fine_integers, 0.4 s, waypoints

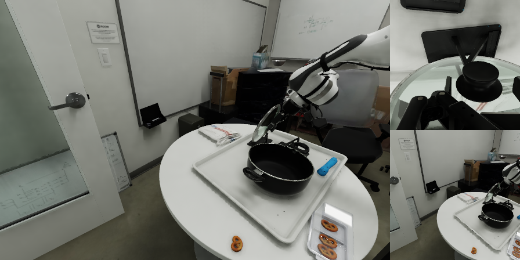R 738 -331 132, 46 13 -88, 0 99 15, 79. Camera 476 533 532, 62 -63 -47, -71 -70 -1
73775,-33147,13215,505,26560,2000,7943

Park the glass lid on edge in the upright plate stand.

71601,-33403,14425,531,26697,2058,8008
